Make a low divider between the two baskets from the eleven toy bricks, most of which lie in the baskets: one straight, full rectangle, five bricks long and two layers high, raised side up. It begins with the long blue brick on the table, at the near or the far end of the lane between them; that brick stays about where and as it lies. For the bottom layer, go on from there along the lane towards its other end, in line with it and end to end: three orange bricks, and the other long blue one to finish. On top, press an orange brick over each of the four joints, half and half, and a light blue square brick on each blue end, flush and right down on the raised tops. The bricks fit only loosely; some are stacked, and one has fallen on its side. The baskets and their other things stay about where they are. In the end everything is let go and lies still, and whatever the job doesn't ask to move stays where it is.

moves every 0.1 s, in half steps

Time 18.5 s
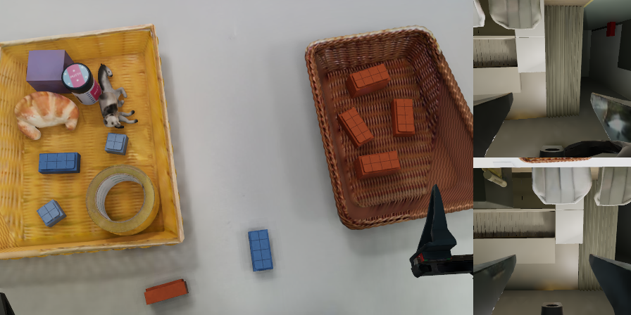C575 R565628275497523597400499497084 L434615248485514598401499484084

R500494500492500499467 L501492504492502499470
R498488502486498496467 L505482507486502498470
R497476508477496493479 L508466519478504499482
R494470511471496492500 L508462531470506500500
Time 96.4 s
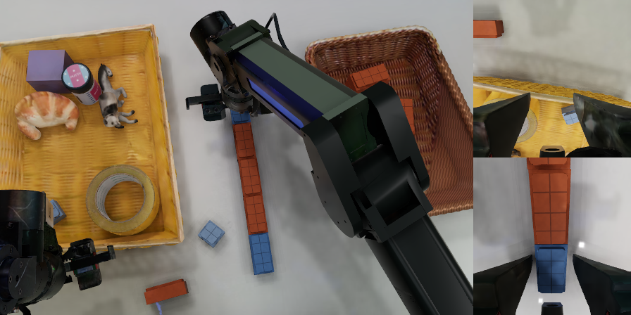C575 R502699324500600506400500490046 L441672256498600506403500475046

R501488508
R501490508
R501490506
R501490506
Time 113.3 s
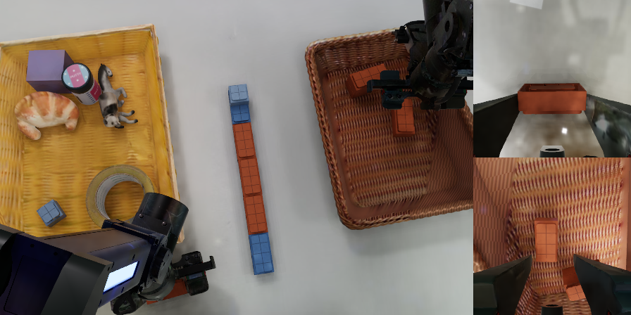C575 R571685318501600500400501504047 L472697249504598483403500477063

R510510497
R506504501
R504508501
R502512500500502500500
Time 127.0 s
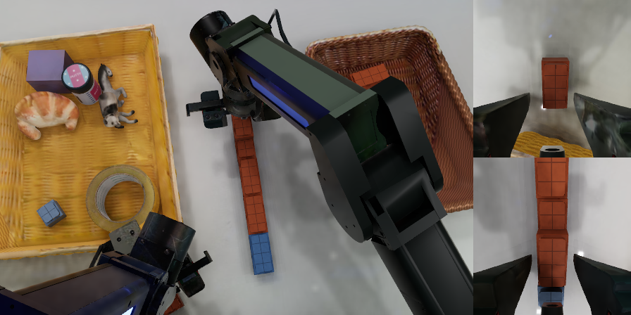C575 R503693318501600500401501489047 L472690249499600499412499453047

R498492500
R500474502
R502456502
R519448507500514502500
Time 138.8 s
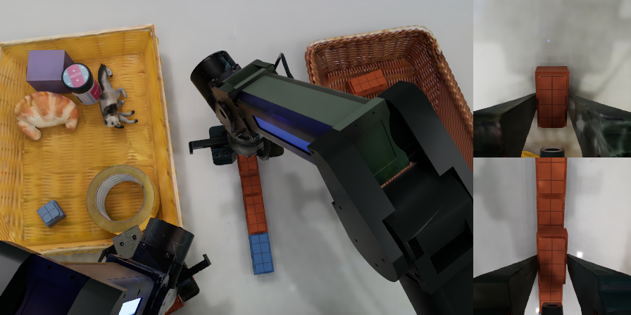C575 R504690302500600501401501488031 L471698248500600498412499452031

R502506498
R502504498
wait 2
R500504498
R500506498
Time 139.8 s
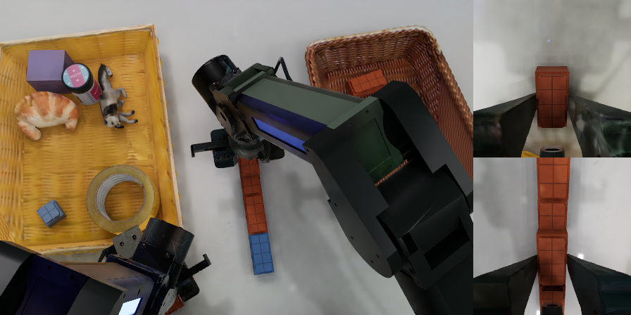C575 R505693301501600500401501488031 L471698248500600498412499452031

hold
hold
R500502500500498500517
R500502500500498500517
R500502500500500500515
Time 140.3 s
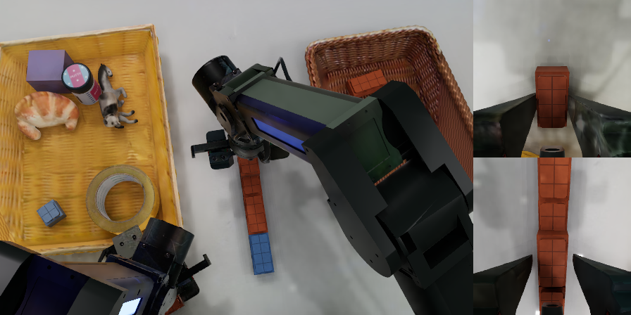C575 R505693301501600500401501487046 L471698248500600498412499452031

hold
hold
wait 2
L500482500
L500464500
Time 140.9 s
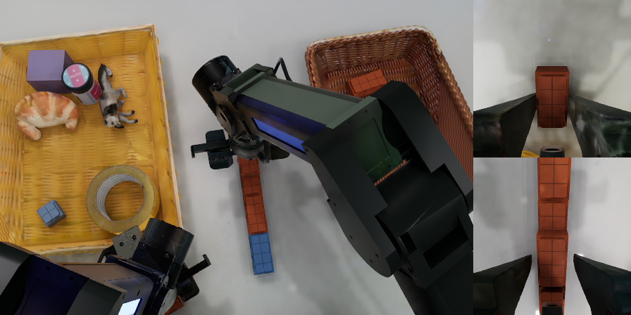C575 R505693301501600500401501488047 L471697248500600499412499452031

R500480502 L509432511502502500490
R500458502 L516414516500506500490
R517442512502512500500 L534414531500512502490
R531436522502524500500 L551422543498516502490
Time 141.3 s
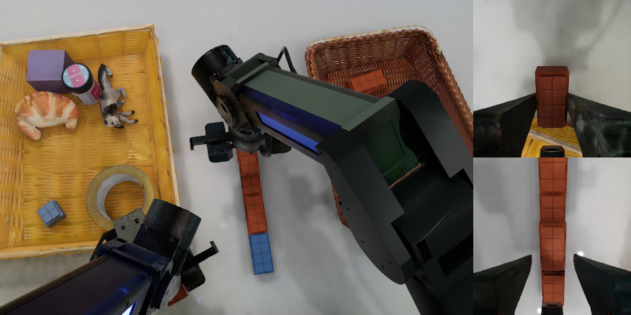C575 R506686303500600501400501492047 L476683254500600500410500456031

R546458522498530500500 L556446548498518502490
R546478518496532499500 L557466546498518502490
R538488517498528500500 L547482538498516502490
R534488520500528500500 L547492538498516502490
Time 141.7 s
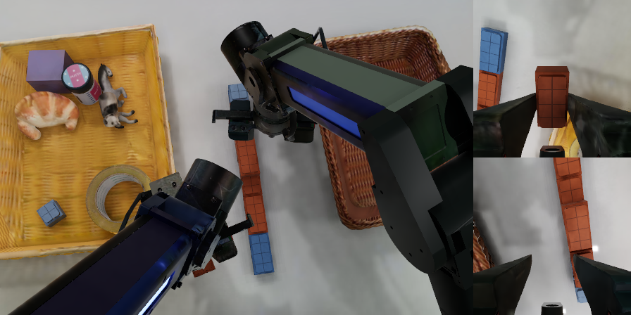C575 R514683307501600500401501511047 L487678263500600500406500465031

R533488522500528502500 L553496545500518502490
R535488523500528502500 L551500543500518502490
R536490521500528500500 L551504543498516502490
R534492520500530500500 L551510545498516502490
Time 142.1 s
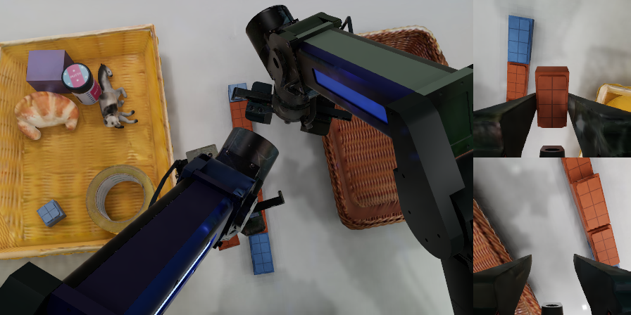C575 R521681312501600500404501528047 L497679273500600500403500475031

R534492520500528500500 L549512541498516502490
R541496524498532502500 L547522538500516502490
R547498524498536502500 L547532538500516502490
R534502515498526500500 L533524524500512502490
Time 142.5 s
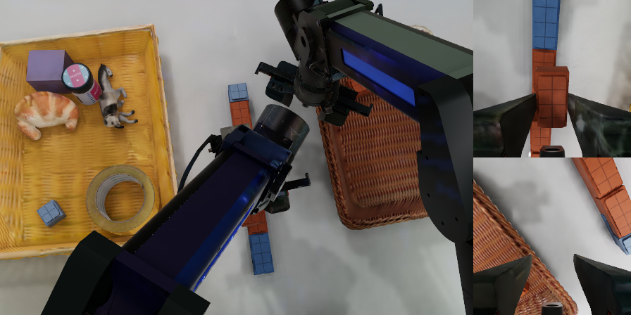C575 R529680317501600501412500547047 L505684280500600500401500484031

R536502517498528500500 L521528513498508502490
R542502522498534500500 L515534512500506500490
R557504530498542500500 L508534515
R557506528496544499500 L505520521
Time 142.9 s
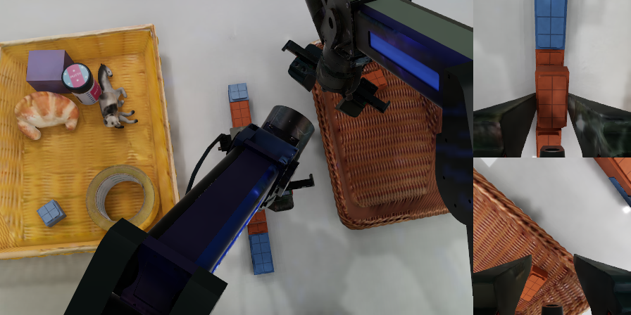C575 R537681323501600501424500565047 L507691283499600499401499487031

R553506527496542501500 L504504519
R555506525496542501500 L503498508
R555508525498542502500
R551510523498542500500 L504498501
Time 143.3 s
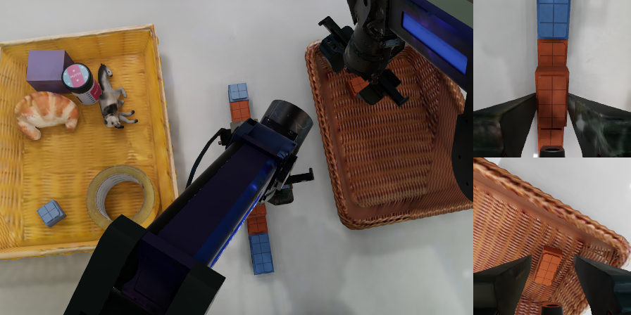C575 R548682329500600501444500583047 L507691285500600500401500487031

R531508512496528499500 L504498501
R527510510496522499500 L504498499
R525510509496520501500 L502498498
R529510510498522502500
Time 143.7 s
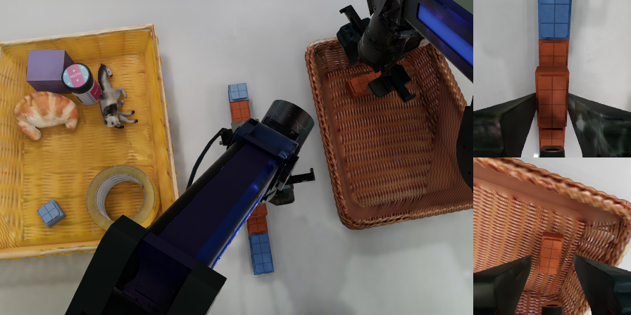C575 R554684333500600500458500591047 L508691284500600500401500487031

R523510507496518499500
R516512504496514499500
R512512500496510499500
R514510500496510499500
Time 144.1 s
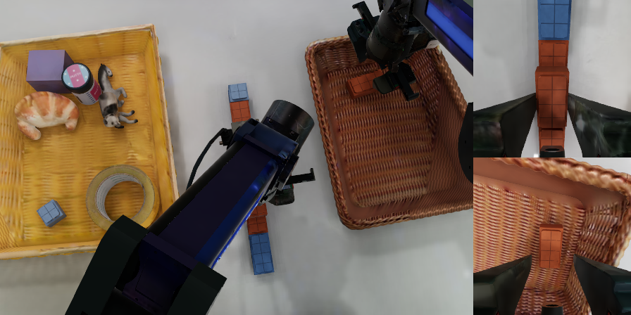C575 R557685335500600500466500594047 L508691284500600500401500487031

R510510501498508500500
R508514497498506500500
R506516497498504500500
R504512499
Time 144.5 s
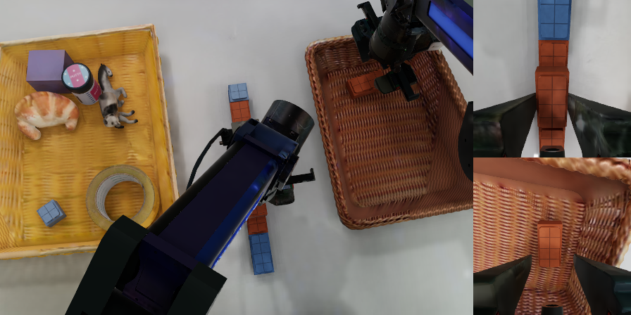C575 R558687335500600500469500595047 L508691284500600500401500487031

R502508496
hold
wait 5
R501514496 L499498504
R501526496 L499498508
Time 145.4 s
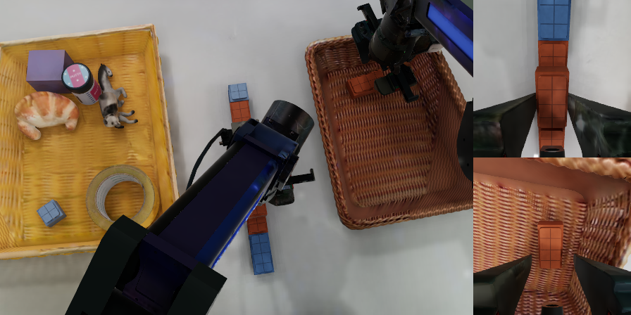C575 R558689335500600499470501595047 L508691284500600500401500488031

R500534498 L499500510
R500532500 L497502508
R500522502 L496508503
R499514504 L496508501
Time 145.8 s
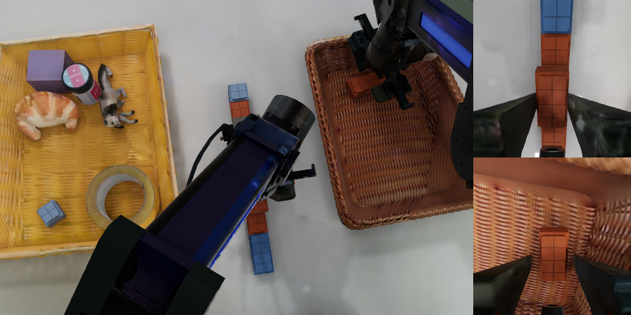C575 R558694334500600499470501595047 L508690286500600500401500488031

R499514504 L496508501
R500510502500500500493 L496508501
R500506502500500500493 L496510499
R499500504502500500460 L496510499
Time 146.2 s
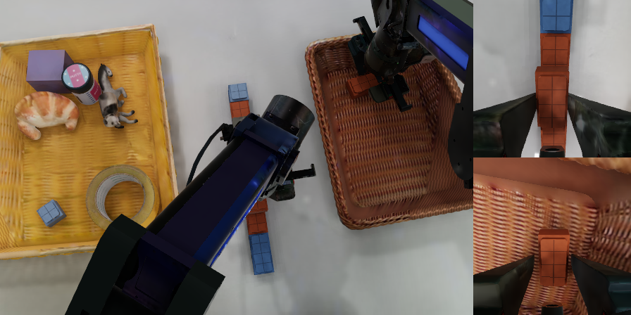C575 R558696334500600498470502595036 L508691286500600500401500488031

R499498504502500500460 L496508499
R499500504502500500470 L498506500
R499500504502500500470 L498506502
R500500502502500500470 L498508500
L498510502
